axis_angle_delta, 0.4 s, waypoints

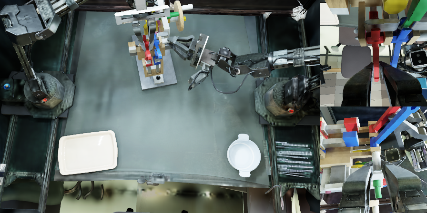R 103 -19 285, 31 95 2, 1 -2 100, 12. L 58 51 321, -66 -15 -73, 23 -97 -2, 8. Camera -303 -5 972, 27 2 -96, 4 -100 -1

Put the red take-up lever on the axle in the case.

right position: 0.0 0.0 0.0; rotation: 0.37 -0.07 -0.93 0.1; gripper: 2.6
left position: 0.0 -0.2 0.0; rotation: -0.95 -0.29 0.14 0.9; gripper: 2.0
